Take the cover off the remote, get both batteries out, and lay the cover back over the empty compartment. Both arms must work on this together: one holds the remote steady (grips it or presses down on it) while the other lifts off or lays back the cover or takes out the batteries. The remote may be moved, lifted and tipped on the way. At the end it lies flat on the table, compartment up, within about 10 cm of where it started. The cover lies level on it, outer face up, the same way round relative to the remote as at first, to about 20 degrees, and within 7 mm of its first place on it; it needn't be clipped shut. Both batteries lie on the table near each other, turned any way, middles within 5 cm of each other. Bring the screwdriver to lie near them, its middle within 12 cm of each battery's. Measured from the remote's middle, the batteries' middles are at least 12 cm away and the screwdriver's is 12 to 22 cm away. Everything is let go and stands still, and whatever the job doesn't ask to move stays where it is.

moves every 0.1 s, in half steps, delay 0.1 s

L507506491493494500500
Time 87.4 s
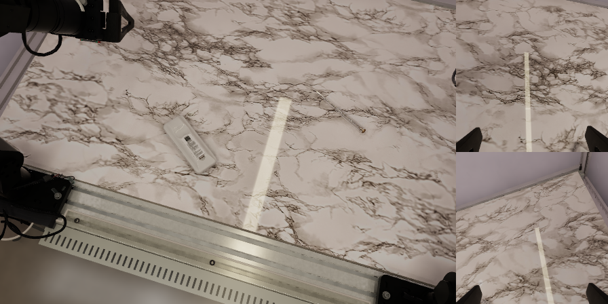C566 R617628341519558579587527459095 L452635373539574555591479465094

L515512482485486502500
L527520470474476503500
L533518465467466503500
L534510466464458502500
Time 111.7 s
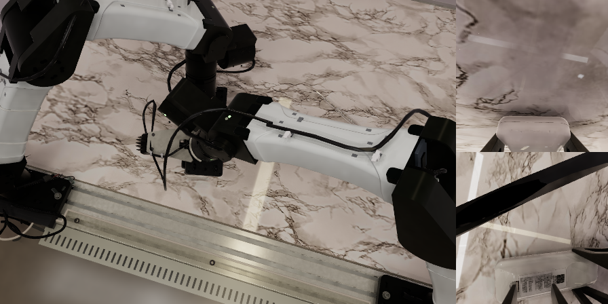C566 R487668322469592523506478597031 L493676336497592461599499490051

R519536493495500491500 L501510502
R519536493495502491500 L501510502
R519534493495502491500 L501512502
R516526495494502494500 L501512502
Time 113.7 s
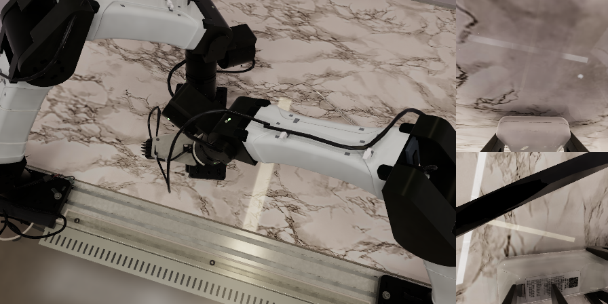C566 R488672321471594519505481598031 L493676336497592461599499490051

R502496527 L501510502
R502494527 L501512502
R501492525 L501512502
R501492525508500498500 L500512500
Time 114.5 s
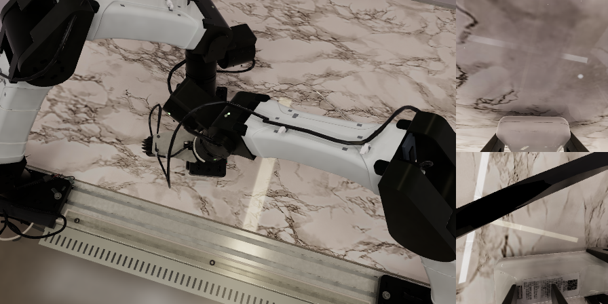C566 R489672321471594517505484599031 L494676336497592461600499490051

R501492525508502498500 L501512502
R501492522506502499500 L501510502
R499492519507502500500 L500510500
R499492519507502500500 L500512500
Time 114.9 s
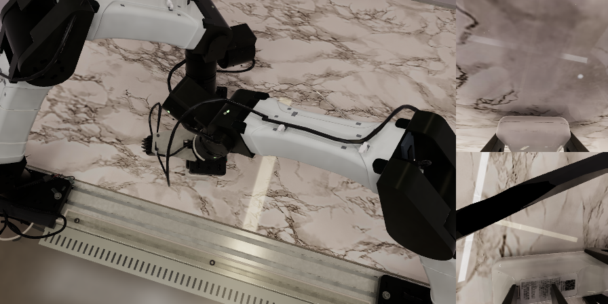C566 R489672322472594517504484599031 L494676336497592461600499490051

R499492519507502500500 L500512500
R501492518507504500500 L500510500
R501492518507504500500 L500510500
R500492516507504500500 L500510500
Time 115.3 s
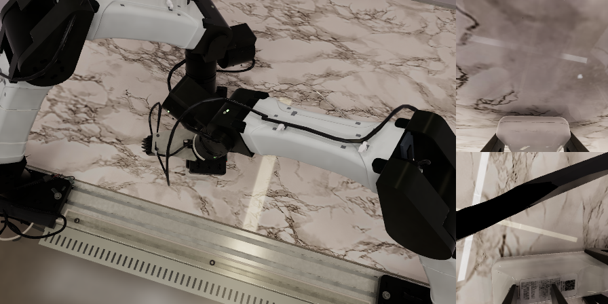C566 R489672322472595517504483599031 L494676336498592461600499491051

R500492516507504500500 L500510500
R500492516505504501500 L499510498
R499494514505502501500 L499510498
R498494513 L500512496
R497494511 L499512494
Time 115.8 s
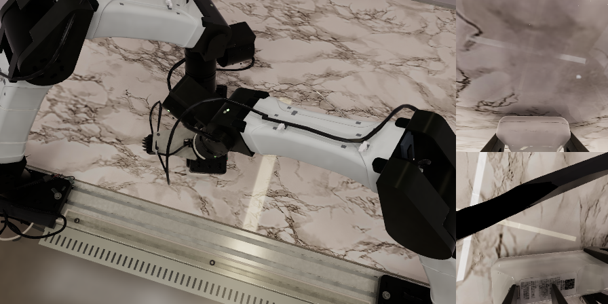C566 R489672323473595518504482598031 L494675337499592462600498491051

R496494509 L499512494
R496494509 L497512495
R495494507 L497512495
R495494507 L498512492
R497494506 L498512492
R496494505 L498512492
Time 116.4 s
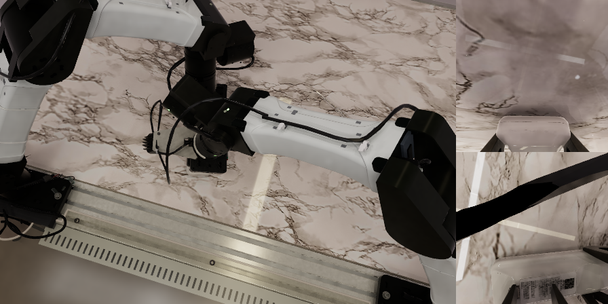C566 R489672324473594519504482598031 L494675338499592462600497492051

R495494503 L496512493
R494496501 L495512491
R494496501 L494512490
R494496501 L494512490
R494496501 L496512489
R494496501 L494512490
R493496500 L494512490
R493496500 L496512489
R496496500 L496512489
R496494500 L496512489
R495494499 L494512490
R495492499 L496512489
R495490499 L496510489
R495490499 L494510490
R495486499 L494512490
R495486499 L495512487
R495484499 L495512487
R495482499 L496510489
R495480499 L495512487
R495480499 L495510487
R495478499 L495512487
R496476498 L495512487
R496474498 L495510487
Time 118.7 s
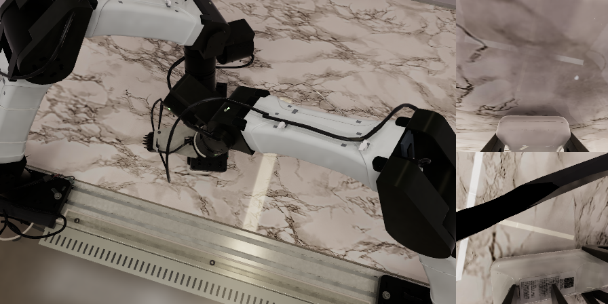C566 R490672324474594520505481598031 L494675339500593462600497492051

R496474498 L495510487498504504490
R496474498 L495510487
R496474498 L495510487498504504490
R496474498 L495512487498504504490
R495476496 L494512485499504505490
R495476496 L494512485499504505490
R495480496 L494512485499504505490
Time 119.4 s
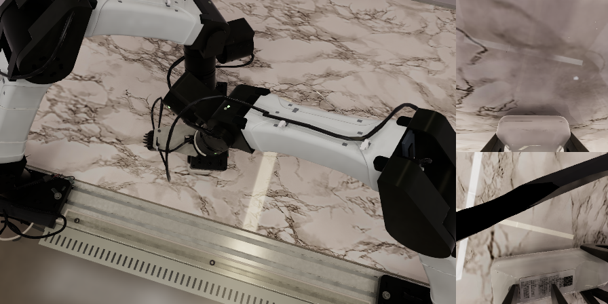C566 R490671325474595520505481598031 L494675339501593463600496492051

R494480494 L494512485499504505490
R494482494 L493512483497504506490
R494484494 L493512483497504506490
R494484494 L493512483497504506490
R494484494 L493512483497504506490
R494484494 L493512483497504506490
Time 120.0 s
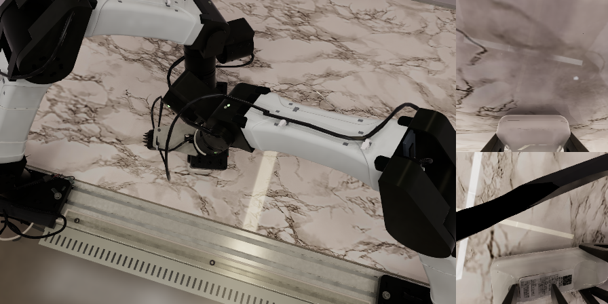C566 R490670325474595520505481598031 L494675339501593463600496492051

R494486494 L493510483499504505490
R496498493 L493512483497504506490
R504530486493498495500 L493512483497504506490
R512560465483496487500 L493512483497504506490
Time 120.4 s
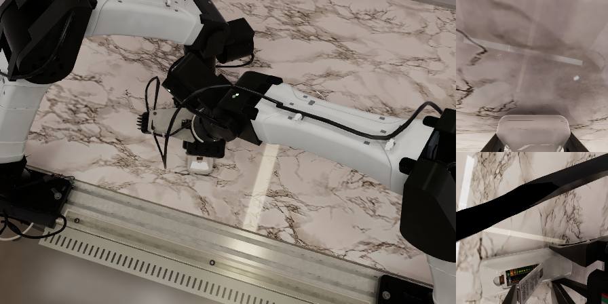C566 R487660330467590529509473596031 L494675339501593463600496492051

R512566458482494485500 L493512483497504506490
R500500500500500500500 L494510485497504506490
R500500500 L493510483497504506490
R502498503 L494510485497504506490
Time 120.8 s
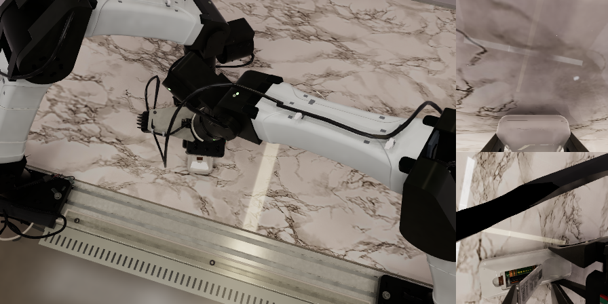C566 R487661329467590527509474596031 L494676339501593463600496492051

L494510485497504506490
R500502496 L493510483497504506490
R501506490 L494510485496504505490
R503512485 L492510486497504506490
R507518480 L491510484496504505490
R509518481 L492510486496504505490
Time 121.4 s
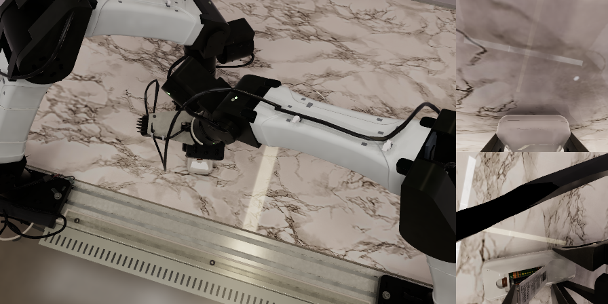C566 R487664327468591526507475597031 L494676339500593463600496492051

R507508484 L493510483496504505490
R502496483506504506500 L493510483497504506490
R499486482507502508500 L493510483497504506490
R497480479506506510500 L492510486496504505490
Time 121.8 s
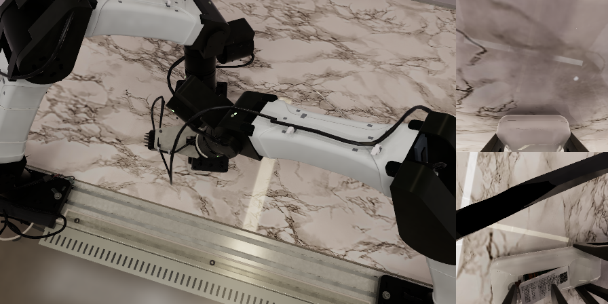C566 R490670325471592526507475597031 L494676339500593463600496492051

R493476472507508512500 L492510486496504505490
R489470474507522517500 L493510483497504506490
R489466481509534523500 L493510483496504505490
R489462490509546527504 L492510486496504505490
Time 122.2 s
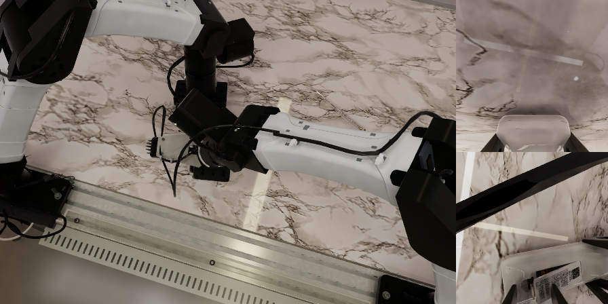C566 R490671321470591529514474596031 L494676339500593463600496492051

R491460496511552531500 L492510486496504505490
R491458501512556532506 L493510483496504505490
R491458501512558532500 L493510483496504505490
R491456501512558532505 L494510485496504505490
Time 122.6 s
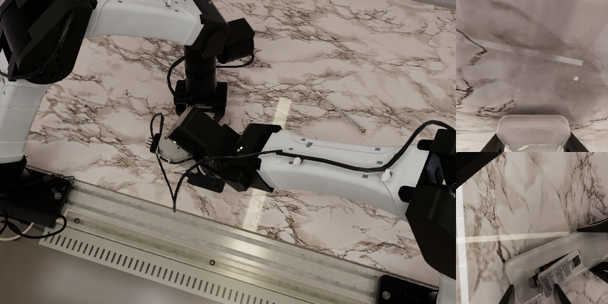C566 R491669320470587540537472588037 L494676339500593463600496492051

R494456501512560532500 L493510483496504505490
R497458502512560532500 L494510485496504505490
R499460503512560532500 L493510483496504505490
R502464503515560533500 L493510483496504505490
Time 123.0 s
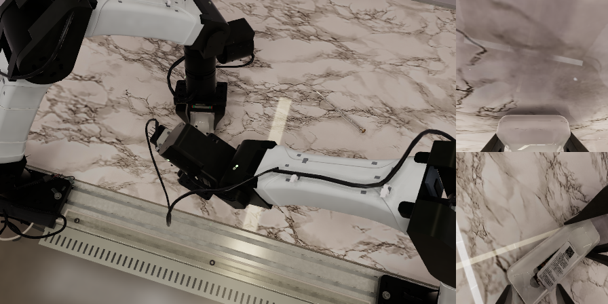C566 R490667320472581551561474575040 L494676339500593463600496492051

R506468506515560533500 L492510486497504506490
R506474506516560532500 L492510486496504505490
R507478508515562530500 L493510483496504505490
R508484509515562530500 L493510483496504505490
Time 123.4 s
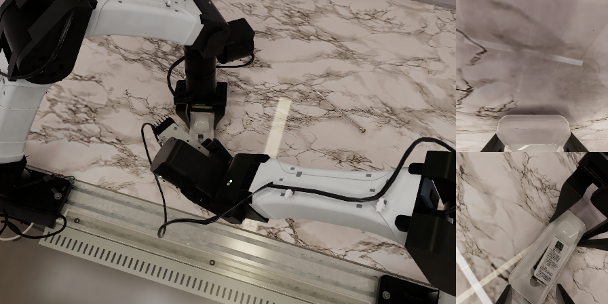C566 R490664320477575562581479555040 L494676339500593463600496492051

R507492512514560529500 L493510483496504505490
R505498516516560528500 L494510485496504505490
R506500515517560525500 L493510483496504505490
R507500512517560525500 L493510483496504505490
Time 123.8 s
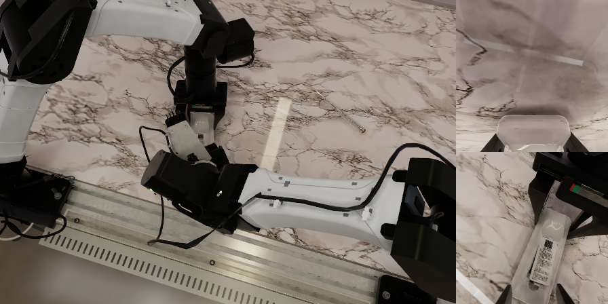C566 R491664321486568571595488530040 L494676339500593463600496492051

R510498508517560525500 L492510486497504506490
R511498507515554521500 L494510485496504505490
R515498505515548517500 L494510485496504505490
R515496503512534509500 L494510485496504505490
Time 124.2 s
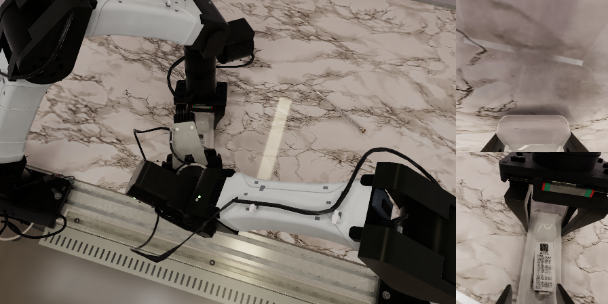C566 R491665323496564577600499506040 L494676339500593463600496492051

R516496500509522504500 L492510486496504505490
R512496497508512498500 L494510485496504505490
R510496497507508496500 L494510485496504505490
R506494499507506496500 L494510485496504505490
